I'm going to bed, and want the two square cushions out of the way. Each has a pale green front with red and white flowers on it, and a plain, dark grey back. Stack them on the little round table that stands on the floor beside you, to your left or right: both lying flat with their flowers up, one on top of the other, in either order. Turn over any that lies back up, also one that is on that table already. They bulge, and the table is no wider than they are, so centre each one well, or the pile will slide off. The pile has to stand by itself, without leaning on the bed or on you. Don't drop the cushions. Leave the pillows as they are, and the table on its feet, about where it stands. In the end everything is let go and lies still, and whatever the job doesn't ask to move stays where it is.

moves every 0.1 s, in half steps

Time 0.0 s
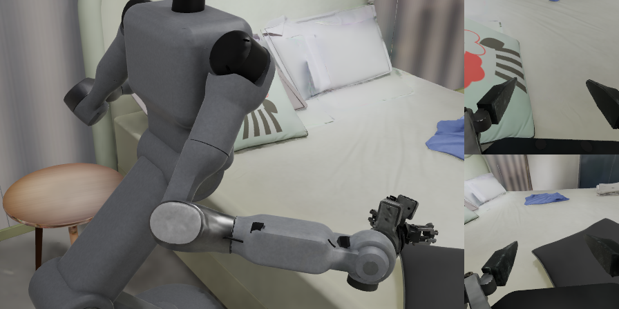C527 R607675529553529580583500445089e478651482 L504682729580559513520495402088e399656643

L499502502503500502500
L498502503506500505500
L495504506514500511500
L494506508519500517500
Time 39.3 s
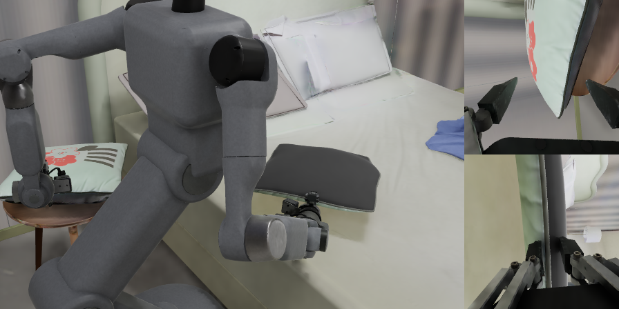C527 R566723631524514596501401514023e512664490 L356725653480542588509591459087e371605589

R486536495495498504490
R486538495494500505490
R485538493494500505490
R485536493495498504490
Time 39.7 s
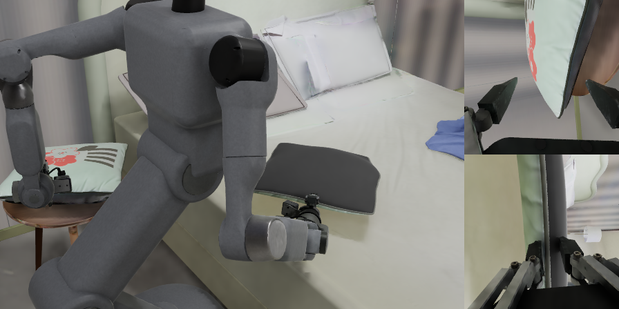C527 R566725631524514596501401514023e512664491 L356725653480542588509591459087e371605589

R485532493495498504490
R485530493494500505490
R485528493494500505490
R486526495494500505490
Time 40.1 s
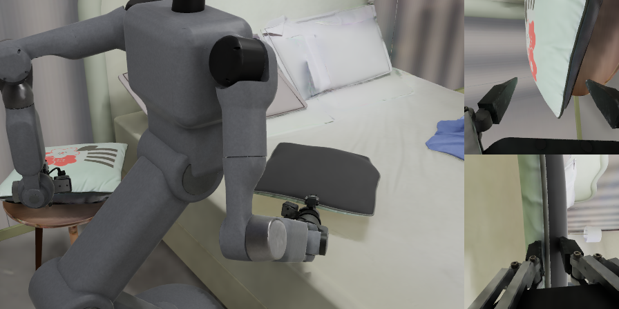C527 R566726630524514596501401514023e512665491 L356725653480542588509591459087e371605589

R486526495495498504490
R488522496
R491516495
R494510498
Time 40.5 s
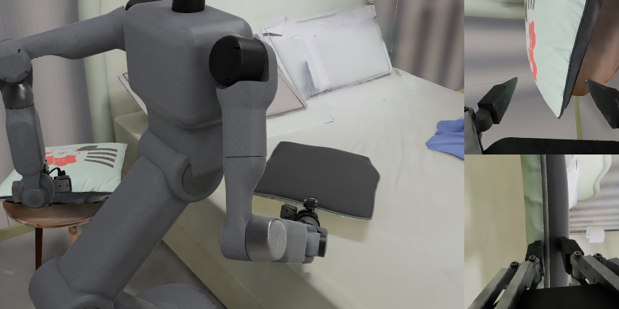C527 R565728630524515596502401515024e512665491 L356725653480542588509591459087e371605589

R496506499
R496506499
R498504499
hold
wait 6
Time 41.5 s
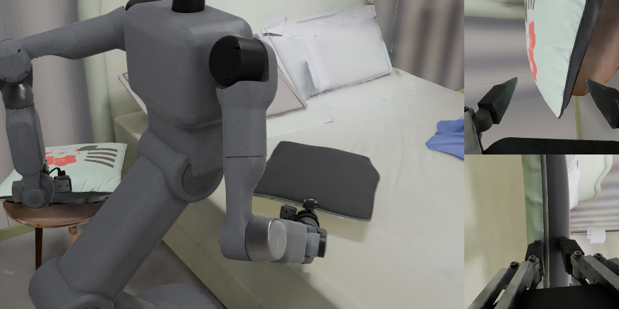C527 R564729630523516596503401516024e512665491 L356725653480542588509591459087e371605589

hold
hold
R500500500500500500508
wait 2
R502494501
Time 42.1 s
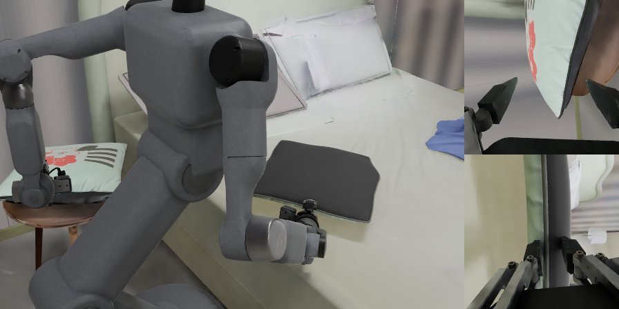C527 R564729630523517596503401517026e512665491 L356725653480542588509591459087e371605589

R502494501
R502494501
R502494501500502500514
R502494501500502500513
R503492502503500500510
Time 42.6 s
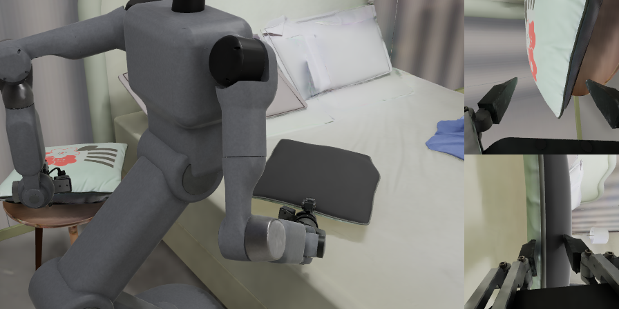C527 R563730629523518596503402518037e512664491 L356725653480542588509591459087e371605589

R508490503
R506494502
R504496501
hold
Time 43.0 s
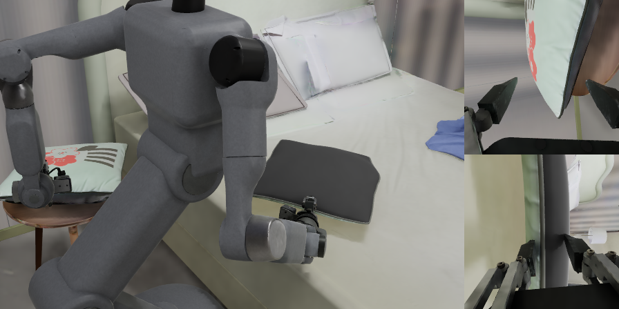C527 R564729630523517596503401517039e512664491 L356725653480542588509591459087e371605589

R503498500500502500518
R501498498500502500518
R496496482497500500525
R493494470497500500516
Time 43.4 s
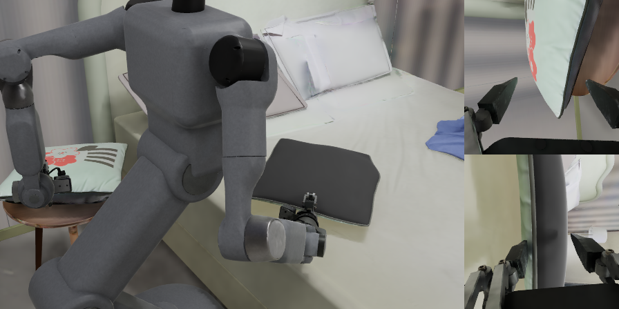C527 R564728628524518596503402517062e512663489 L356725653480542588509591459087e371605589

R489488449494500501518
R484484435490500503512
R484482432490500503507
R486460443489500501507
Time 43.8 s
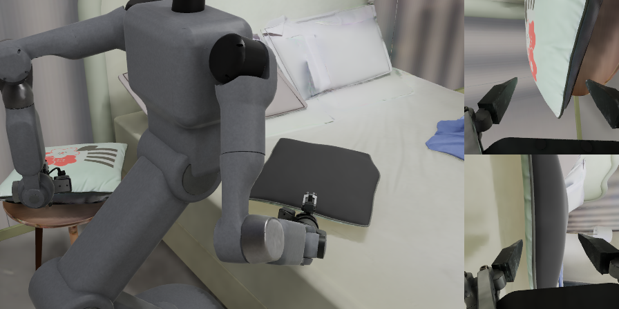C527 R562725616523524594505403523077e510656478 L356725653480542588509591459087e371605589

R487440452483500502506
R490412467483500502509
R491400475482498504506
R492418484489498501505
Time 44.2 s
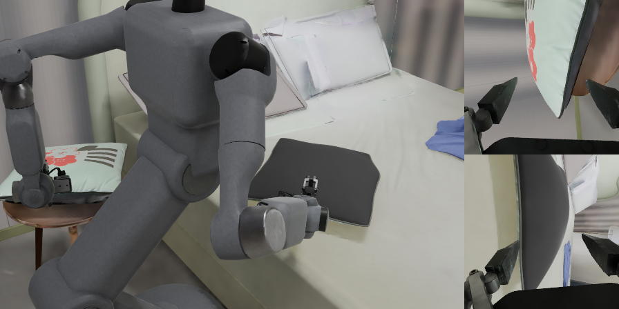C527 R560710610522536590507407536085e509645467 L356725653480542588509591459087e371605589

R496440489493498500500
R495478494
R498490499
hold
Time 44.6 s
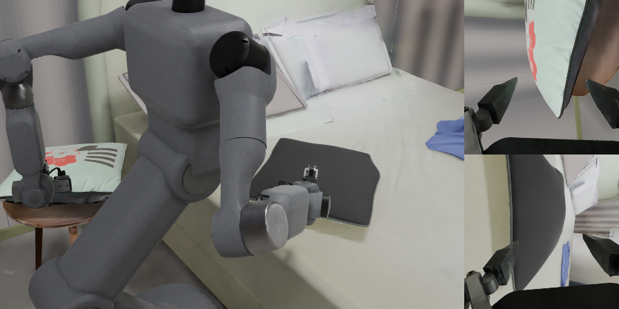C527 R559705609522539590507408538087e510642464 L356725653480542588509591459087e371605589

hold
L508498503502502501500
L514496508502504501500
L529494518501510498500
L543490526501514498500
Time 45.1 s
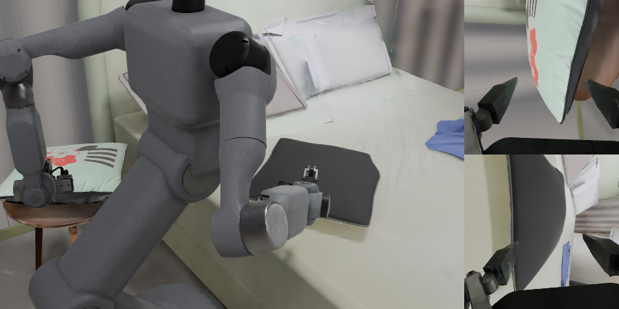C527 R559705609522539590507408538087e510642464 L360724656484542590508591459087e370604591

L554486534503518500500
L563484536503520500500
L563484536501520498500
L563486536501522498500
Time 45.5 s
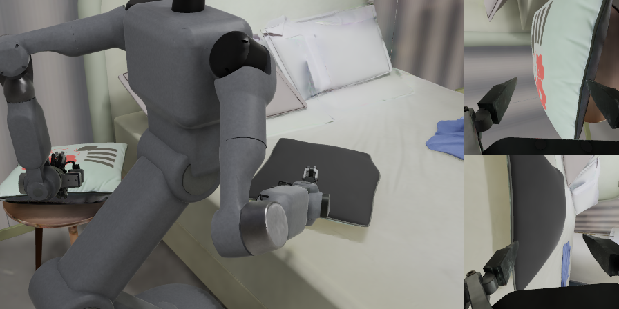C527 R559705609522539590507408538087e510642464 L372721662497540591502591460087e368603595

L566488536501522498500
L564488534501522498500
L566488533502522497500
L566488533504524498500e497498518
